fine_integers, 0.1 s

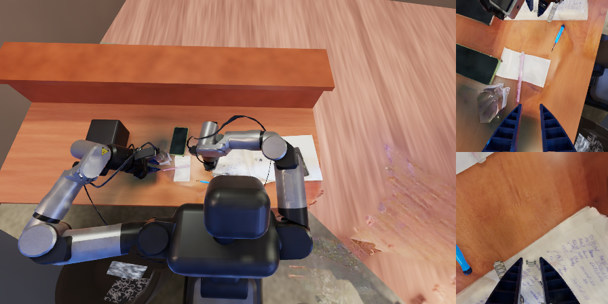R 337 55 21, 3 -2 -100, 94 -34 4, 22. L 274 296 159, 15 -47 -87, -95 -31 1, 23. Camera -33 -3 1025, 40 -1 -91, 2 -100 1
33721,5532,2055,25398,17852,155,2170,27414,29556,15916,22441,-16263,5897,2298

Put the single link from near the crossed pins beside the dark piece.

33688,5441,1284,25407,17827,129,2116,27416,29558,15926,22444,-16265,5904,2386
